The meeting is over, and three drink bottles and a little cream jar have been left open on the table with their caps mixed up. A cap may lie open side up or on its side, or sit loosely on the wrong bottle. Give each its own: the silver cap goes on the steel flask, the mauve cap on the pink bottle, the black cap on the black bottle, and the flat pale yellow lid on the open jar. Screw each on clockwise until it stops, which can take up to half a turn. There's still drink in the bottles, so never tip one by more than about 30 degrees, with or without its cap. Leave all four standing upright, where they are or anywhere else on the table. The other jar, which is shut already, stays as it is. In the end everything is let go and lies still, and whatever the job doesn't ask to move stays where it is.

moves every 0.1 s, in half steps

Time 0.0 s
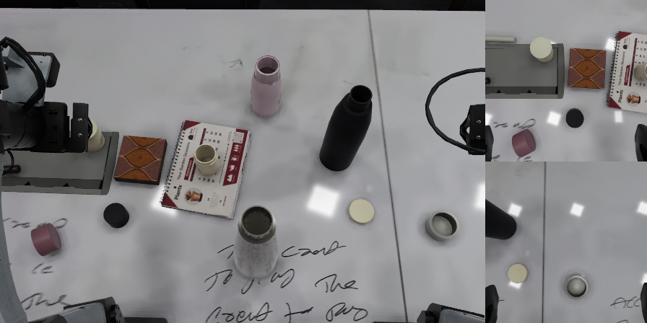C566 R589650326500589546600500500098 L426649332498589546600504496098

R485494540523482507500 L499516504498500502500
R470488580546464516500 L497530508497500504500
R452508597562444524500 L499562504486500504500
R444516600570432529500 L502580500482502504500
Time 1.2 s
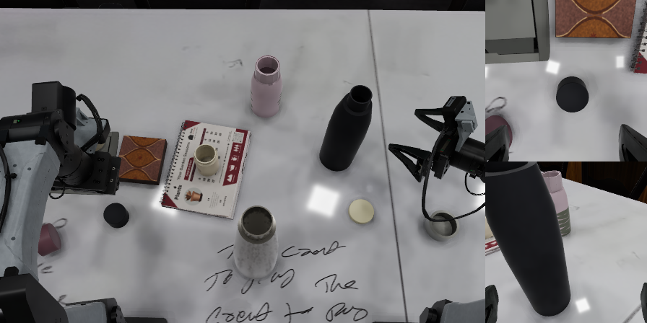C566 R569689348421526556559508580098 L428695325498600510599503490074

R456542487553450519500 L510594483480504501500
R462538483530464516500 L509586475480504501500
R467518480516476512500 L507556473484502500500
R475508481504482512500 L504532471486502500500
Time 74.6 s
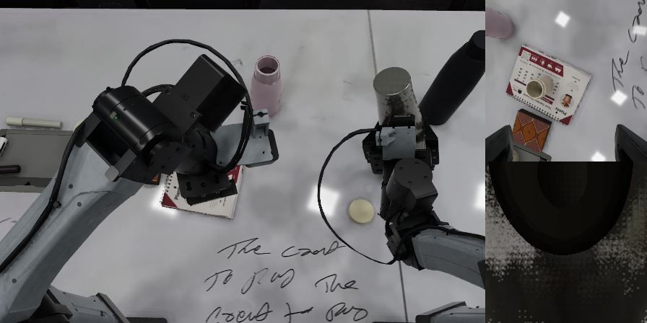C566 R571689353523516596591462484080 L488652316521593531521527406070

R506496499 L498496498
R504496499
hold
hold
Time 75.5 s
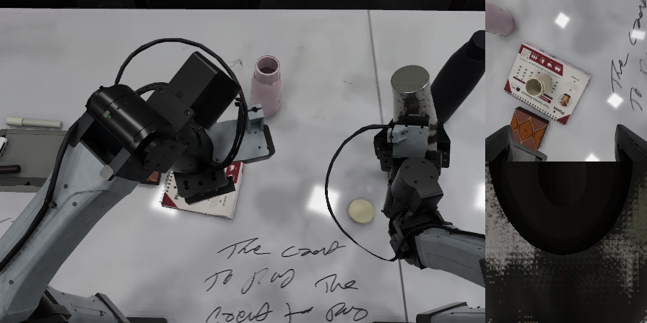C566 R578687353535514593589464472080 L487652317522593531526525407070

R567496487504536503490 L495502509499488496500
R563498486504534503490 L497502508499488496500
R563502486504532503490 L495504509499488496500
R561502486504532503490 L495504511499488494500
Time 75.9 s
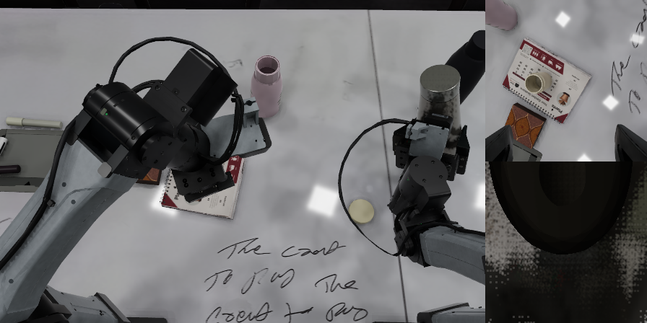C566 R588686350551511586583467455080 L486652318521593531532523408070

R561504486503532506490 L495504511499488494500
R559504486503532506490 L495504511499488494500
R559504486505532507490 L497502510499488494500
R557502487505530507490 L495504511499488494500
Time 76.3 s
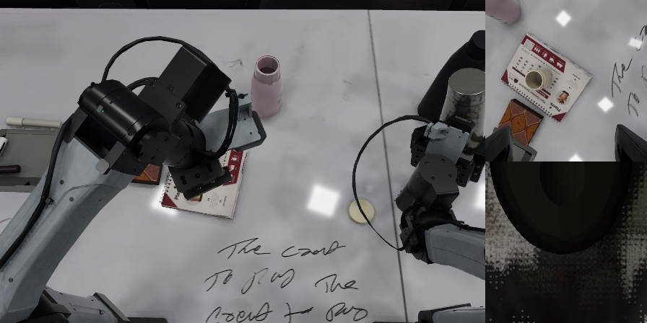C566 R598686347564510576575471441080 L484652319521593531538521410070

R555500489507530507490 L495504511499488494500
R555496489509530509490 L495504511499488494500
R555494489511530509490 L497502510499488494500
R555494489513530510490 L498502512501488494500
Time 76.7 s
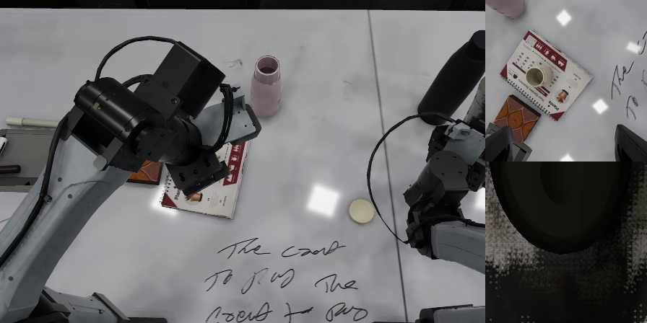C566 R607685344575509566566478428080 L483653321521593531544519413070

R555494487515530510490 L496504513501488494500
R553494487518528512490 L496504513501488494500
R553492487524528513490 L494502515499486492500
R553490487526528513490 L496502515501484492500
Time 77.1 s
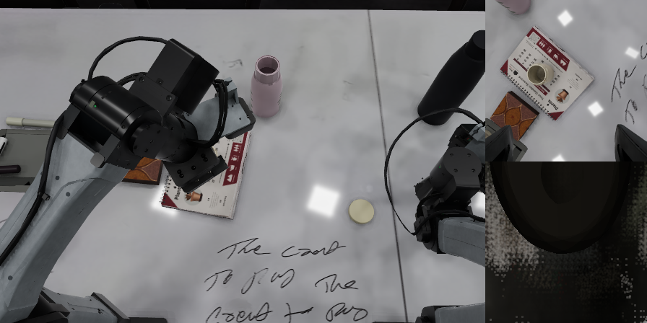C566 R616683341584507554555490417080 L481653322521593531551517416070

R547494492528524511490 L492504517499482492500
R542500495529520508490 L490506515499480492500
R526518501519512506490 L489506511499484494500
R513532506511504505490 L491506507499490496500
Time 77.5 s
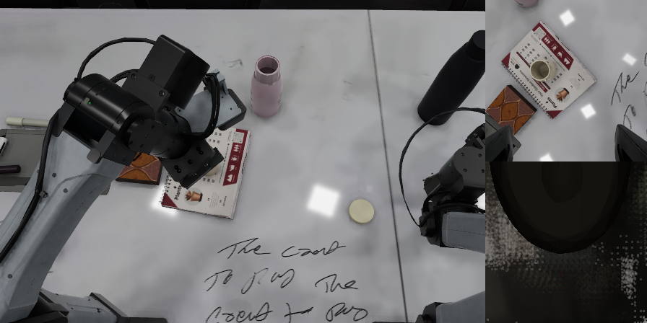C566 R622684339589504546546503411080 L479654324520593532558515420070

R503540510 L497504504
R499548510498498502490 L501502504
R499554506492498501490 L502502504
R499558504488498502490 L502502504
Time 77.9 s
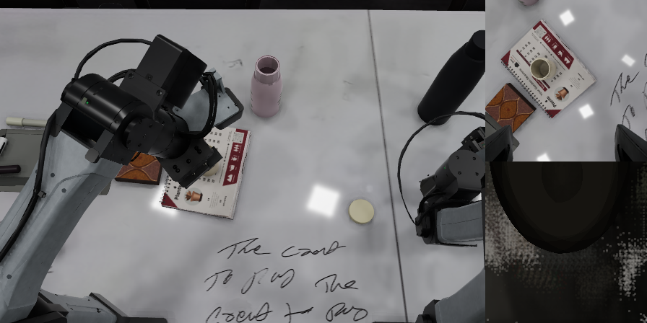C566 R623689340589503545545506411080 L479654324520593532560514421070

R498550502488498500490 L502502504
R498542502490498501490 L502502504
R498544500488498500490
R498548500484498500490
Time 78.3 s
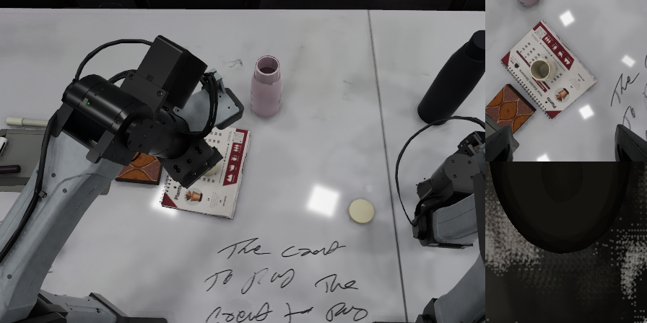C566 R623694340589504545545505411080 L479654324521592532560514421070

R498548500482498500490
R498540498482498500490
R498526498486498500490
R498522498488498500490
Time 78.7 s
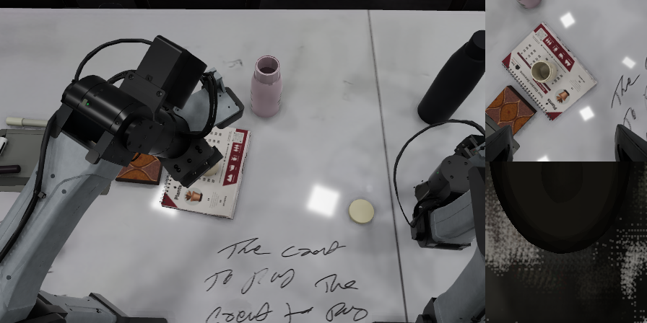C566 R623697340589505545545503411080 L479654325521592533560514421070

R498522498488498500490
R498524498488498502490
R498524500488498502490
R498524500486498500490
R498522500488498500490
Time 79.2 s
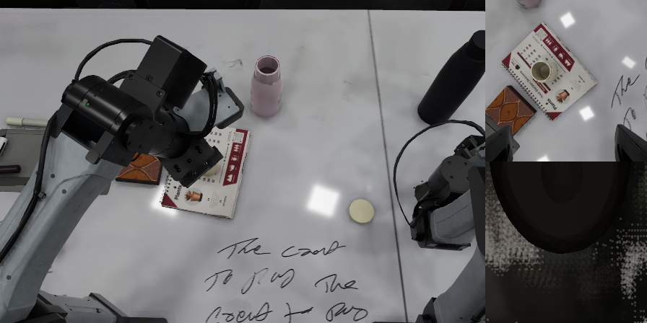C566 R623697340589506545545502411080 L479654325521592533560514421070

R498520500488498500490
R498512500492498501490
R498512500492498501490
R498512500492498501490
R500512500492498501490
R500510500492498501490
R500510500492500501490
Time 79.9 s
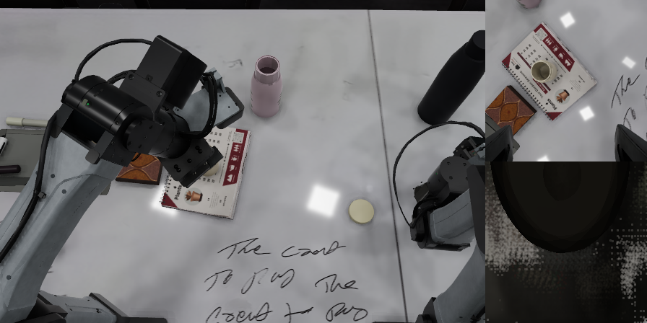C566 R623698340589506545545501411080 L479654325521592533560514421070

R500510500492500501490
R500510498492500501490
R500510498492500501490
R500510498494500501490
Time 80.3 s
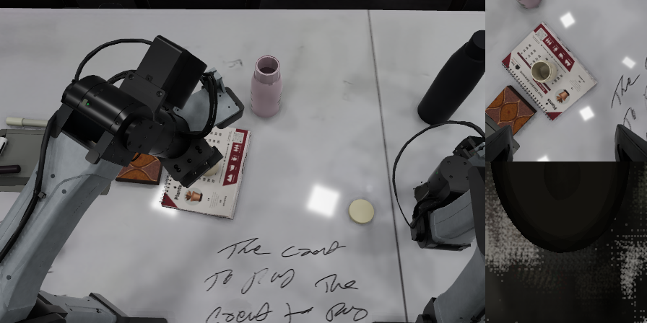C566 R623698340589507545546500411080 L479654325521592533560514421070

R500510498
R500510498
R500510498
R500506498
R500502498
R500502498496500501519
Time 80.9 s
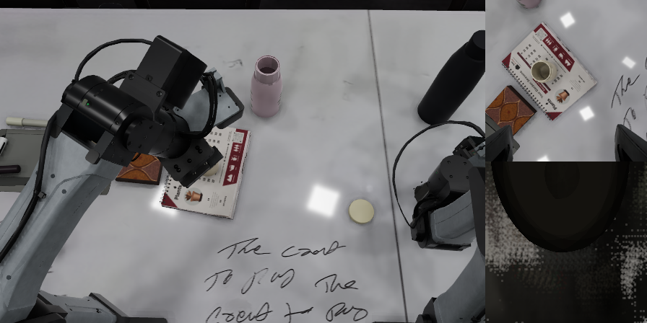C566 R623698340589507546546500411080 L479654325521592533560514421070

R500502498496500501519
R500502498496500499517
R500490502
R501482504510500499500
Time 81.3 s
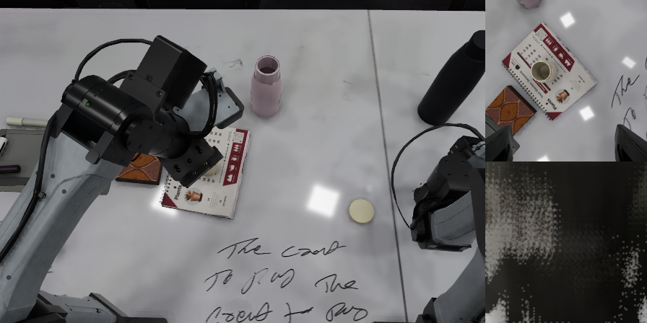C566 R622701339589510545546494411097 L479654325521592533560514421070

R501482504512500498500
R498482498510502499500
R493486493508504499500
R484490488504506499500
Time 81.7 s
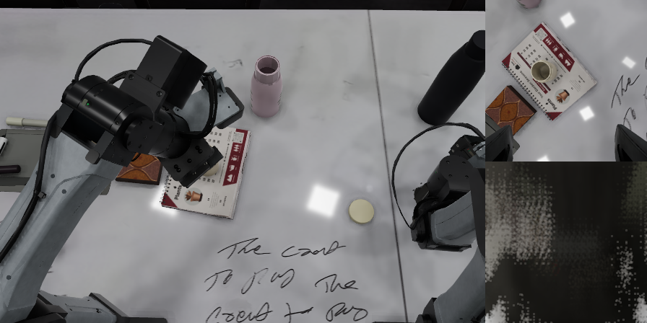C566 R622700339589509545545496411097 L479654325521592533560514421070

R478492483502506500500
R469490478
R466492474
R464494470500506500500
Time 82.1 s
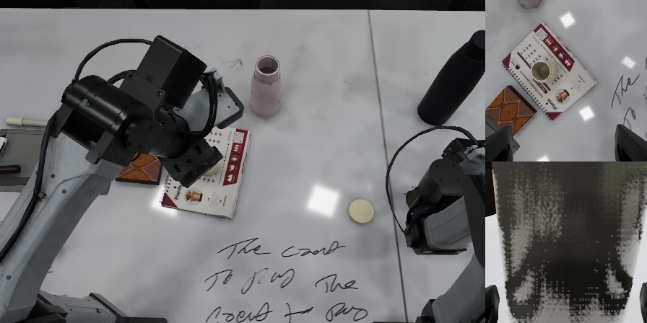C566 R617699337589509545545496411097 L479654325521592533560514421070

R459498467498508500500
R451498460494508499500 L500502498
R443500451492510497500 L499502496498498500500
R442494455496508499500 L487506496492488499500
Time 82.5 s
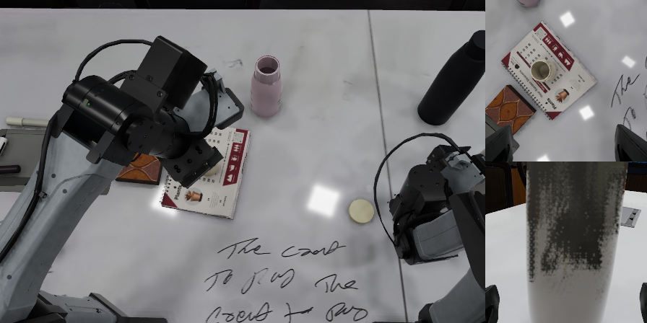C566 R608698333588509546546493412097 L479654324521592532560514421070

R445490461502506498500 L477510493487478496500
R442490473506496501500 L451524492481454492500
R435498482506486503500 L432536490474436489500
R417500494511472509500 L416544489472418487500
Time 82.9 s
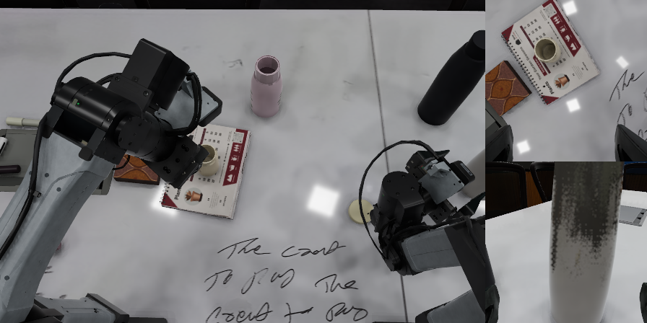C566 R597696331584508553553497415097 L470659324515595528576507436070

R399502501514460512500 L410544489472408485500
R387506502514452516500 L410548489472402485500
R383506503514448518500 L410548489474400485500
R378506506513446525500 L414550487478400485500
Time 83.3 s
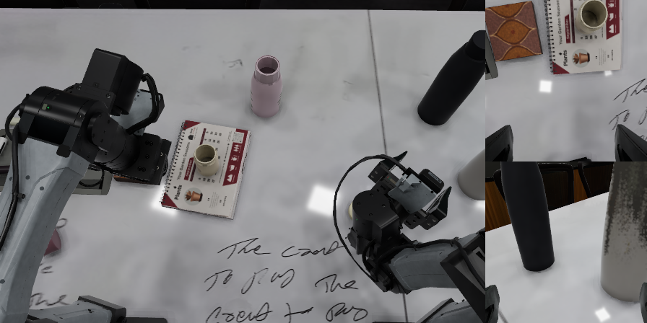C566 R580696332569509572572506430097 L456666323508597521596498473070

R373506504511444527500 L414548487480400486500
R371502502510444531500 L416546491484398486500
R369502501508442533500 L417544494486398488500
R365502497506442533500 L417546494489396489506
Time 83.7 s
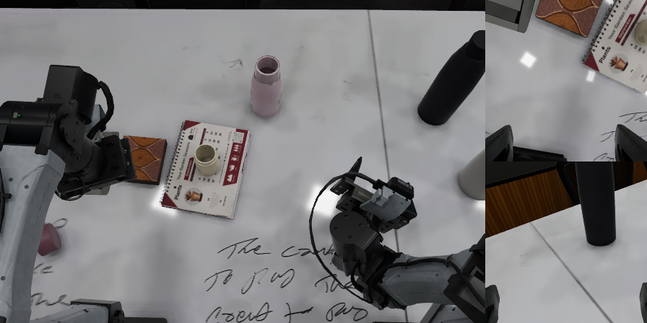C566 R557697331539513591589521460097 L438676320502599512595494532072

R358500494505442536500 L416546493491396491506
R354496490501442538500 L416546491493396493506
R353498486499444538500 L416544489493396493500
R350500481495444537500 L414546489495396495500
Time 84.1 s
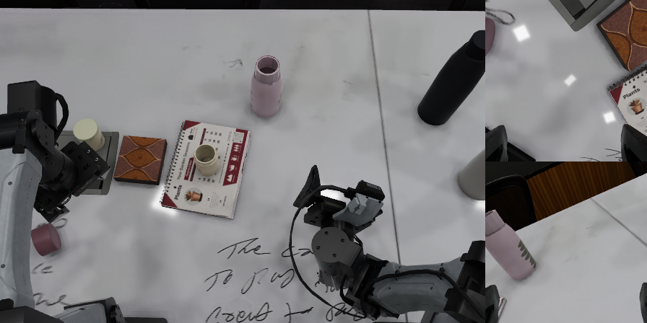C566 R535696329507516599592537488097 L424683318501600507565494576079

R350504475490444535500 L412548487495396495500
R345504469486444536500 L409552485496396497500
R342504466484444536500 L409554483494396497500
R334504461480444537500 L407560486496396497505
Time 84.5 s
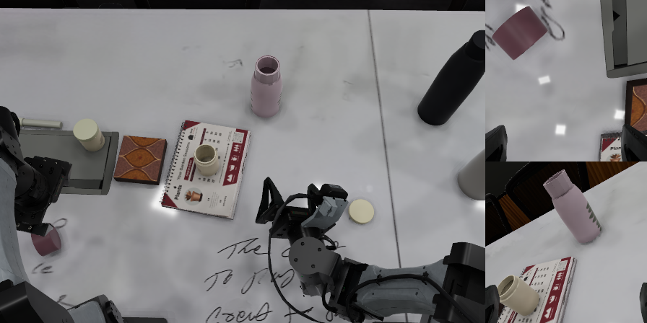C566 R511695324476519595584553511097 L410691314501600506517494598080

R331504455479442537500 L405562484496396497505
R332500451477446537500 L417562482496408499500
R336496450477448537500 L431562481496422499500
R361494457480458531500 L459556481494446497500
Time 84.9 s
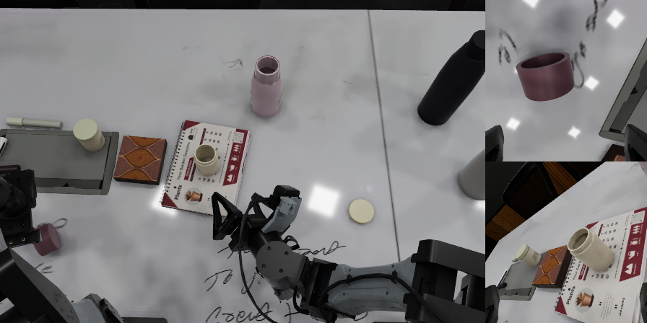C566 R486694317448521583568569525097 L397700311500600504473496596083

R385494464483466524500 L477550479491466495500
R424496475488478516500 L494536483491482495500
R450498484493488509500 L502526482489490493500
R473502491497494504500 L504516485491492495500
